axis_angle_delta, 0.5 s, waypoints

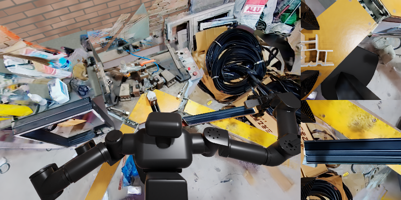R 255 -667 173, 2 -8 -100, 99 16 0, 101. L 7 312 28, 13 -35 -93, -94 -35 0, 79. Camera -26 49 1241, 31 1 -95, -1 -100 -1

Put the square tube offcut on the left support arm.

right position: 0.0 0.0 0.0; rotation: 0.17 -0.98 -0.08 0.1; gripper: 10.0
left position: 5.7 1.6 7.2; rotation: 0.52 0.19 0.83 5.1; gripper: 8.0
